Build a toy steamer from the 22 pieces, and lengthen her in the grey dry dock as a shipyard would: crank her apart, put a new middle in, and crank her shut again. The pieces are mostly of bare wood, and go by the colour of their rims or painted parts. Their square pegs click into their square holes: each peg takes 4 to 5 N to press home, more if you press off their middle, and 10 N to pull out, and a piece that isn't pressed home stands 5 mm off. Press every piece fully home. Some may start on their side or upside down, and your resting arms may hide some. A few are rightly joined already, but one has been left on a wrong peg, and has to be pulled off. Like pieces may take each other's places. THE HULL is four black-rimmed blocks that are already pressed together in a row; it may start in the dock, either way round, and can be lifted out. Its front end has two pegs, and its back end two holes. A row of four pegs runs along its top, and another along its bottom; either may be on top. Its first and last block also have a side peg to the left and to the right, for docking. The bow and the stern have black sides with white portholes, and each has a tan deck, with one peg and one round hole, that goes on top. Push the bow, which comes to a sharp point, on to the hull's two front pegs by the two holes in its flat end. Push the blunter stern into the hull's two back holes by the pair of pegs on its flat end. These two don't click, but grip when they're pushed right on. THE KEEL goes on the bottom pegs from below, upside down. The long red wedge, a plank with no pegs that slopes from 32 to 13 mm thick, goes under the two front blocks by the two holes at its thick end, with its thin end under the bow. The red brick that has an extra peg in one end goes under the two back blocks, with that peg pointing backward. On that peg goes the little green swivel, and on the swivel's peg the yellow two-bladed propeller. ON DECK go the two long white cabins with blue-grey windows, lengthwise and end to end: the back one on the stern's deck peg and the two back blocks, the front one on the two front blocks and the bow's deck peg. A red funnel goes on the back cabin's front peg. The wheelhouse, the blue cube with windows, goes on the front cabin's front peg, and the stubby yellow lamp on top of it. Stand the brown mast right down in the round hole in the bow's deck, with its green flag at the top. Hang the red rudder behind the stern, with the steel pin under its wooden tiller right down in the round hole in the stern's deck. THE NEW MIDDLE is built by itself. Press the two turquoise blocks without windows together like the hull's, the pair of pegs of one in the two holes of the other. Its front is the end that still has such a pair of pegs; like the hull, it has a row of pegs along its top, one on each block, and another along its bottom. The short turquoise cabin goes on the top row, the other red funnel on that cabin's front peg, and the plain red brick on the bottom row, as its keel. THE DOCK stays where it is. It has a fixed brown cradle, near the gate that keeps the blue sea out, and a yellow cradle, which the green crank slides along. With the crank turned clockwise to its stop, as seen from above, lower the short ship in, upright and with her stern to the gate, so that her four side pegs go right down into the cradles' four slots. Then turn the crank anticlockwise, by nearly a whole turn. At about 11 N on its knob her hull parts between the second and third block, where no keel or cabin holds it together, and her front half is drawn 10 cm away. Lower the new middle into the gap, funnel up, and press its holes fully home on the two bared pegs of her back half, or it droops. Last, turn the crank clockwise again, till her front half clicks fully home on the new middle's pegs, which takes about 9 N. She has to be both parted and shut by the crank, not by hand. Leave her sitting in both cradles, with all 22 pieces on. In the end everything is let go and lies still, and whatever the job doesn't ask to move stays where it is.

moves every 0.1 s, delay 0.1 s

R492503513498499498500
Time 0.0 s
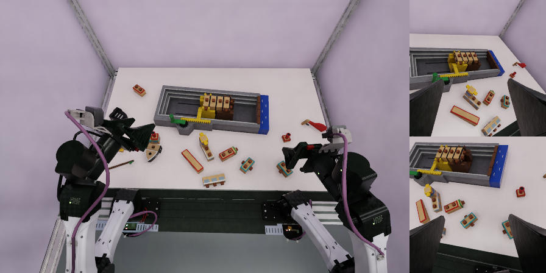C561 R563658326482530594598516513087 L446637339547495588581464455087

R484505525496497497500
R483506528496497496500
R480506535497499496500
R481504537500502497500
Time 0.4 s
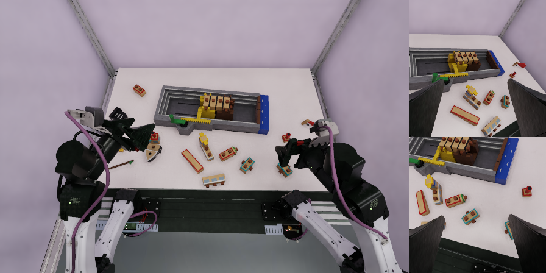C561 R557663331477540589597511520087 L446637339547495588581464455087

R477501538502501498500
R480498531
R477502527504500500478
R474505523505499500478
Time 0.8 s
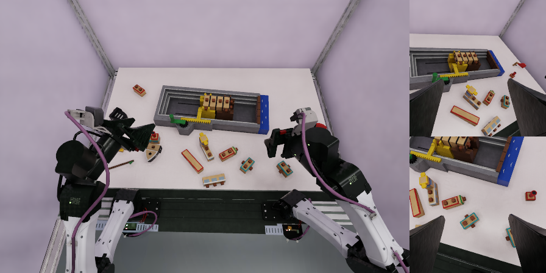C561 R551667340477544587597507522081 L446637339547495588581464455087

R468510522506498500484
R476506520505500501500
R477508519506502502500
R475508516507502503500
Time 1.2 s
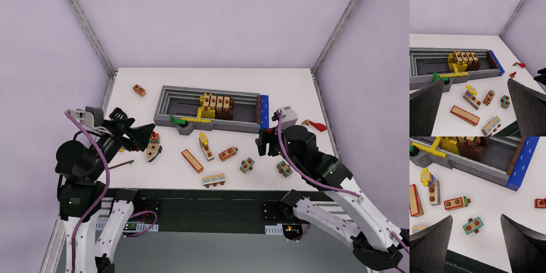C561 R542674344474546585596502529065 L446637339547495588581464455087

R469513515508501503500
R474510513507501504500
R475511515507503504500
R473509515507503506500
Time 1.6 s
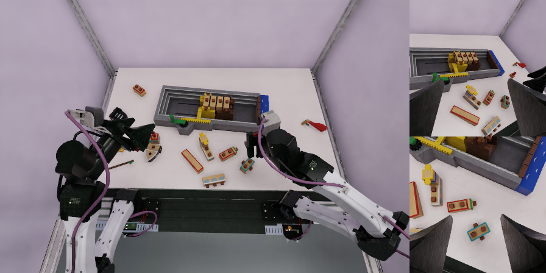C561 R534683346471546584594498533065 L446637339547495588581464455087

R467513515507502506500
R472509513506502506500
R472510514507503506500
R471508514507503507500
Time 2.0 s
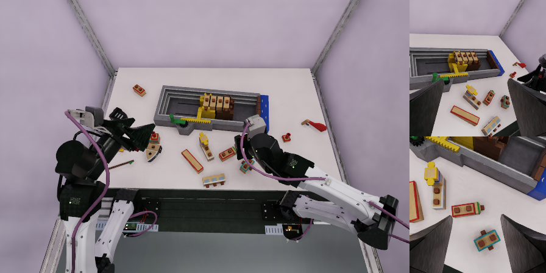C561 R525692348470546584593495536065 L446637339547495588581464455087

R466510514508502507500
R472506513507503507500
R472508513507503507500
R470507513507503508500
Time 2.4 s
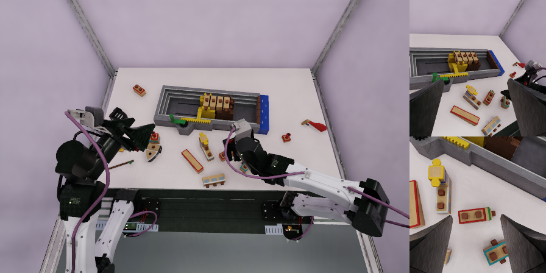C561 R516700350469545584592494538065 L446637339547495588581464455087

R465512514507502508500
R473508512506503507500
R473507512506503508500
R471503512507503509500
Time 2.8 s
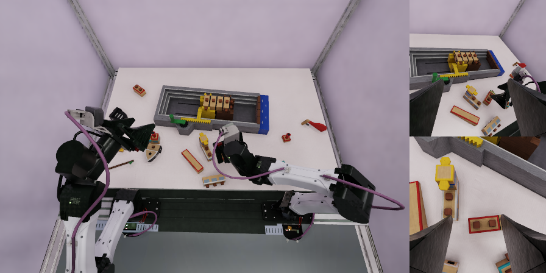C561 R508708352468544584592492539065 L446637339547495588581464455087

R468506512506502508500
R475504510505502507500
R478499510505502508500
R480492510506503509500
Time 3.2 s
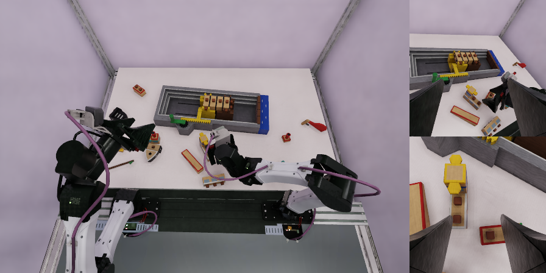C561 R501715354467543584591492540065 L446637339547495588581464455087

R479493509506503508500
R481494508505503507500
R482490509505503507500
R483486510505503508500
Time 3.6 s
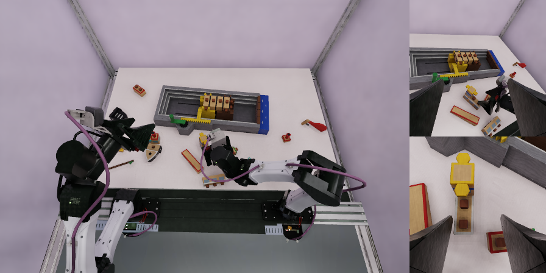C561 R498720354466543584591491541065 L446637339547495588581464455087

R485482509505503508500
R484481509505503508500
R483481509505503508500
R482483510505502508500
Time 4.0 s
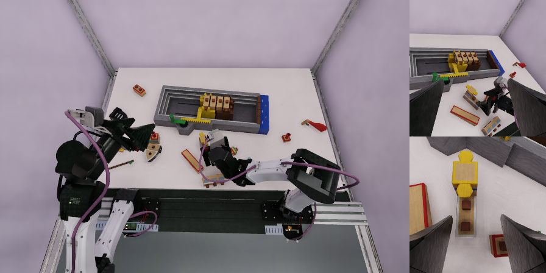C561 R496721354466542584591492541065 L446637339547495588581464455087

R484484509505502508500
R486483508505503507500
R488480507505503507500
R489480507504503507500
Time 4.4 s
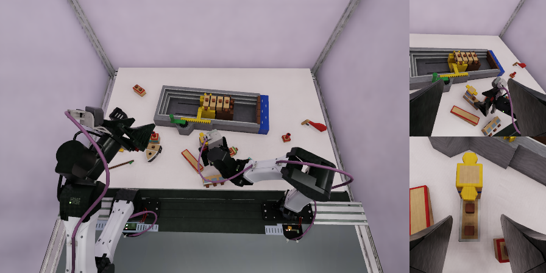C561 R495722355466541584591492541065 L446637339547495588581464455087

R490480508504503507500
R490480508504503507500
R490480508504503507500
R490480508504503507500
R490480508504503507500
R490480508504503507500
R491482507504502506500
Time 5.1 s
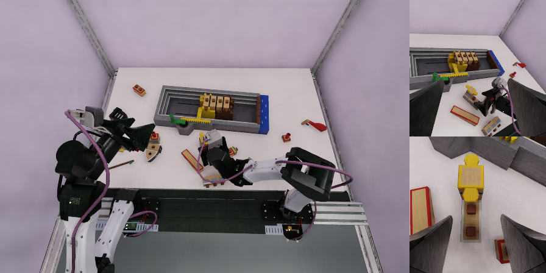C561 R494720356466539585591493540065 L446637339547495588581464455087

R495488504503502504500
R499496501
hold
hold
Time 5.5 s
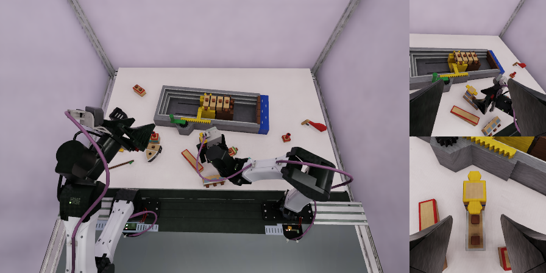C561 R492717357466536587592495538065 L446637339547495588581464455087

hold
hold
R497507504
R494512510
R492517514
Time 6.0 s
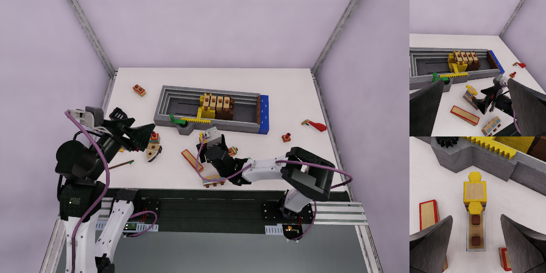C561 R492719357466536587592495538065 L446637339547495588581464455087

R492515515500500501500
R493509515
R493503512501499503500
R492501510500498503500
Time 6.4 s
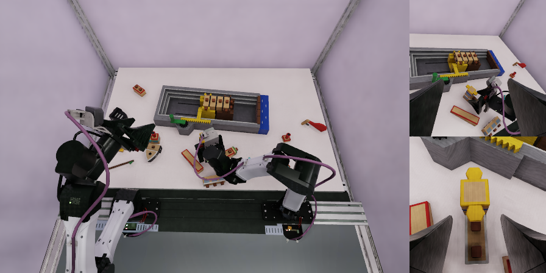C561 R490724361468536587593495536065 L446637339547495588581464455087

R493502508500498502500
R494504508
R495505507
R496505507
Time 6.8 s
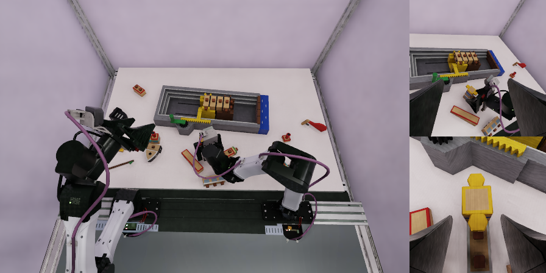C561 R489726362467536588593496536065 L446637339547495588581464455087

R497504507
R497502506
R497502504
R498501503
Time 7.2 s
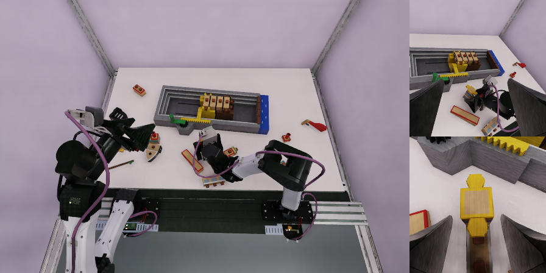C561 R489727364467536588593496536065 L446637339547495588581464455087

R498500503
R498500503
R499500503
R499500503
R499501502
R499501502
R499501502
R499501502
R499501502
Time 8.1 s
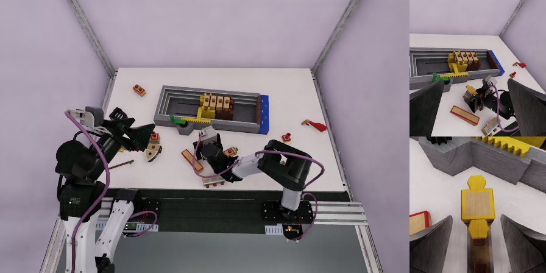C561 R488726364467535587593497536065 L446637339547495588581464455087

R499501502
hold
hold
hold
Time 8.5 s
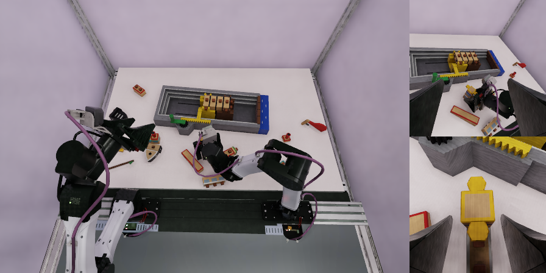C561 R488727364466536587593497538065 L446637339547495588581464455087

hold
R500500501500499500460
R500499501500499500460
R501500500500500500460
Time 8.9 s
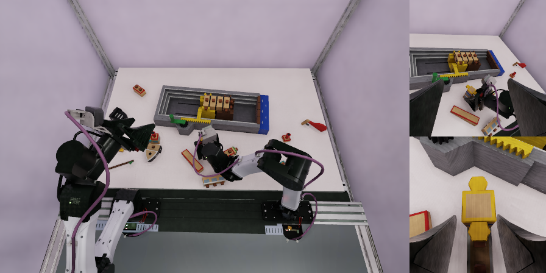C561 R488727364465536587592497538031 L446637339547495588581464455087

R501500500500500500469
R501500500500500500470
R500500500500500500470
R501500500
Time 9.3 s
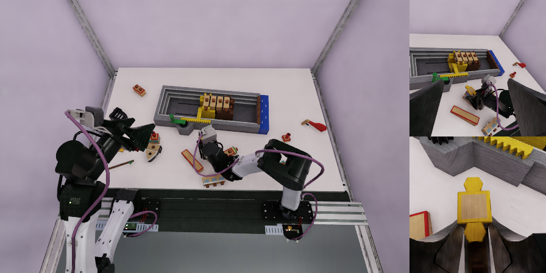C561 R488727364465536587592497539032 L446637339547495588581464455087

R501500500
R501500500
R501500500
R500493500 L504504503495502498500
R500486500 L508508507490504497500
R500473500501500499490 L514514511483507495500
R501460501502499499490 L518517514477509493500
R503450502507496498490 L521515511475510492500
R504447504512494496490 L522511507476509491500
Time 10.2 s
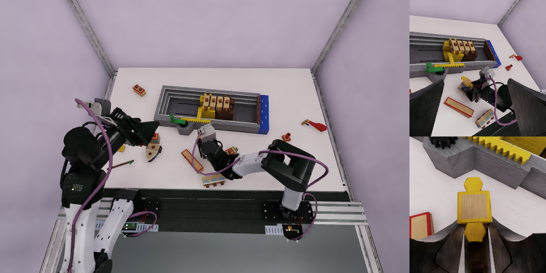C561 R487720365464535587592495540032 L450644346552511585577451460087

R507455506516492492490 L521507501479509491500
R508463507519490488490 L519505499481508491500
R508464507522488487490 L513500497487505493500
R509462507524487488490 L509496495492504495500
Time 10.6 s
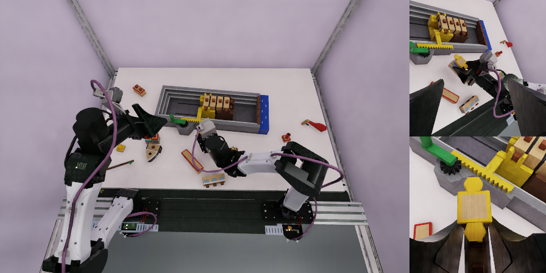C561 R488710367460526588587481545032 L455650349558526577571438467087

R509461505525486488490 L506492493497503496500
R508459505526486489490 L504489492500502497500
R507458504527486489490 L505489495499502497490
R507458503527485490490 L507491497497502498490
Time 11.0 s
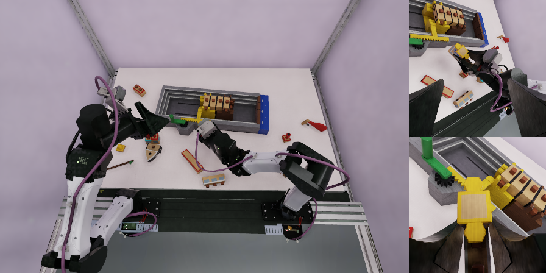C561 R490702370451513586577459549032 L456651348559529575570435470085

R507457502527485490490 L513496502491503497477
R506457502527485490490 L517502507485503496484
R505459500525486491490 L519508513479501495489
R503463498523486491490 L520511515476500495500
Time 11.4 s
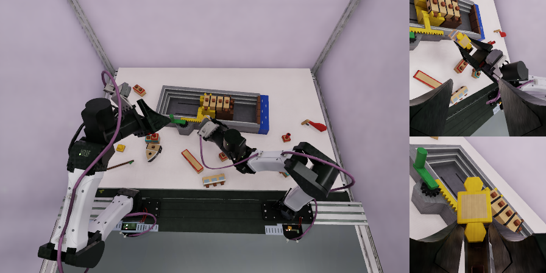C561 R492693373442501582566441547032 L461654351563537568567430476062

R503472495518488493490 L521510514475500494500
R502478493514490495490 L521508512475500494500
R501485491509493498490 L521507511475500494500
R501489490506495500490 L522505509475501493500
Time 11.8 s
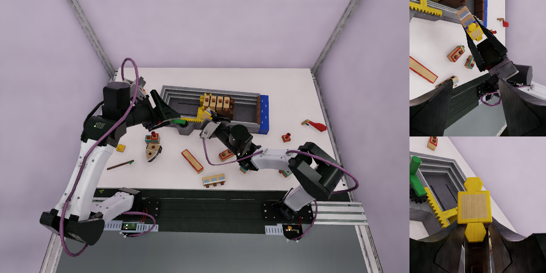C561 R492688374435495576557430544032 L467663358564554556565424498062

R502491491504497501490 L524504508475502493500
R503492491503498502490 L525505508474503492500
R504492492503498502490 L525506507474503492500
R504492492502499502490 L525505506474503492500
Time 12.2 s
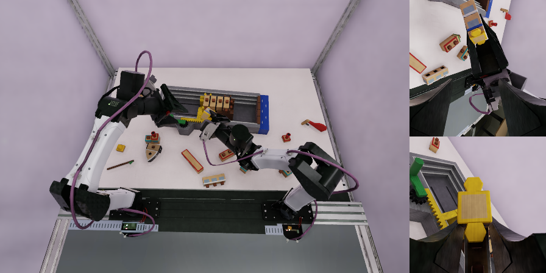C561 R492687374434494575555429544032 L473669364566563540562424519062

R504493492502499502490 L519499500481503493500
R504493492502499502490 L518496499483503494500
R504493492502499502490 L516495497485503494500
R504493492502499502490 L516494499485503494500
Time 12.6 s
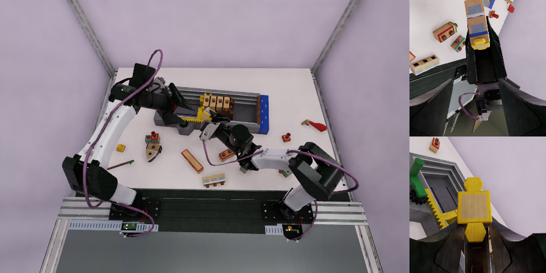C561 R492687374434494575555429544032 L478673366569567527559426533062

R504493492502499502490 L513496498488503495500
R504493492502499503490 L511495497489502495500
R503493493502499503490 L510493495491502495500
R501494496 L511491496491502495500
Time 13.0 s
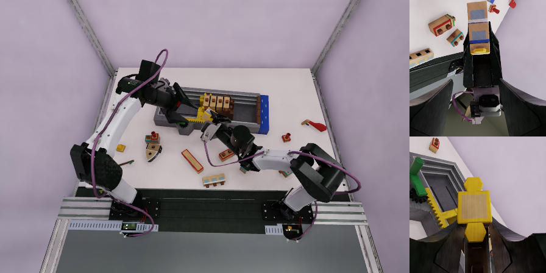C561 R493686373434493575556429543032 L481676368570568519558429541062

R500496498 L511492497491503496500
R500498498 L510492497492503496500
R500499497 L509493496493502496500
R500499497 L509492495493502496500
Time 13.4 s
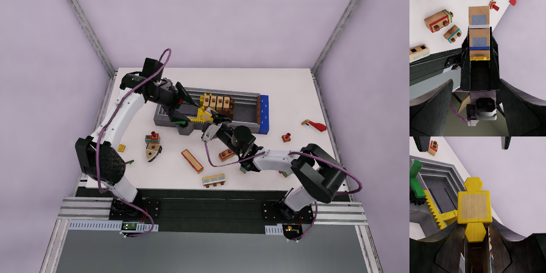C561 R493686373434492575556429542032 L483677369571569514557431545062

R499499497 L508490494495502496500
R500499497 L507490494496502497500
R500499497 L505490493497502497500
R500499497 L504489493498502497500
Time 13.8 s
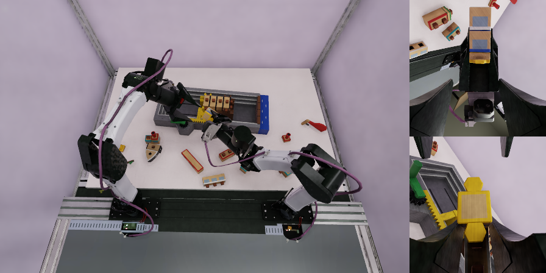C561 R493686373434492574556429542032 L483677369572569512557433547062

R500499497 L504489494499502497500
R500499497 L504489494499502497500
R500499497 L504489494499502497500
R500499497 L504489494499502497500
R499499497 L504489494499502497500
R500499499 L504489494499502497500
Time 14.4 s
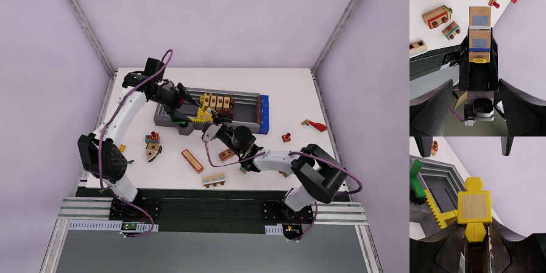C561 R493686372434492574556429542032 L484677369572568511556432547062

R500499499 L504490495
L503494496
L501497497
hold
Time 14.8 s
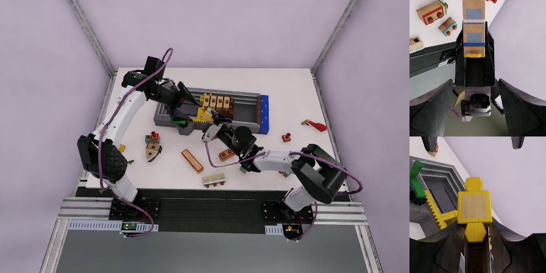C561 R493685372434491574557429542032 L485675368574567510556431547062

hold
hold
hold
L507506501
L513512502
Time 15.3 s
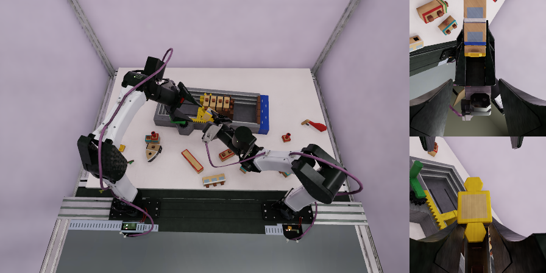C561 R493685372434491574557429542032 L485675368574567509556432547062

L518517503501500500500
L518521504
L515523506
L510519508502498501500
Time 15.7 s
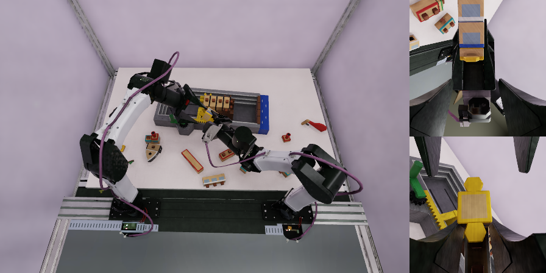C561 R493685372434491574557429542032 L491677366576565507555431546062

L508519510502498502500
L506518509502497502500
L506519509502497503500
L505519507501498503500
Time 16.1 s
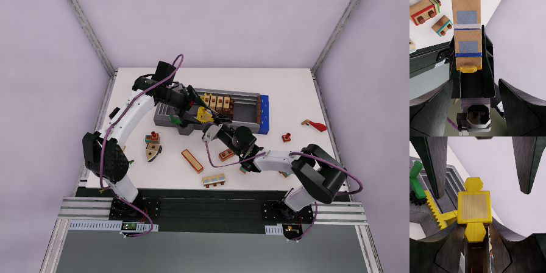C561 R493685372434491574557430542032 L493679367576564507555430546062

L505518507502498503500
L505518507501498503500
L503517506501497503500
L501516506501497503500
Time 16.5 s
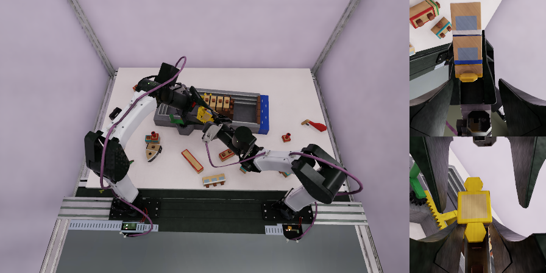C561 R493685372434491574557430542032 L495680367576564507555430545062

L499514506501497503500
L498513506501498503500
L498512506501498503500
L498512505501498503500
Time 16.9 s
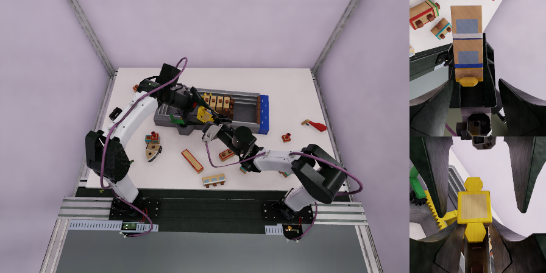C561 R493685372434491574557430542032 L496681368576564508555430546062

L498512505501498503500
L498511505502498503500
L498511505502498503500
L498511505502498503500
L498511505501498503500
L498511505501498503500
L498510504501498503500
L498510503
L498509503
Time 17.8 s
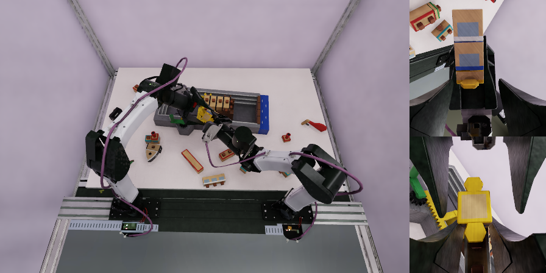C561 R493685372434491574557430542032 L496682368576565509555430545062

L498509503
L499508503
L499508502
L499508502
L499508502
L499508502
L499508502
L499507502
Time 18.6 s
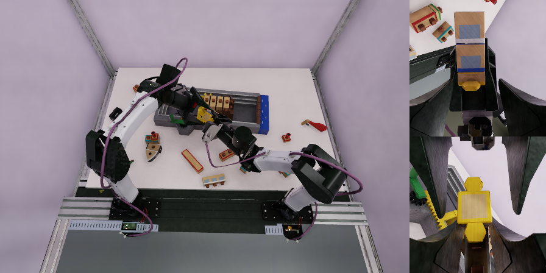C561 R493685372434491574557430542032 L495683368575566509555430546062

L499504502
L499502501
hold
hold
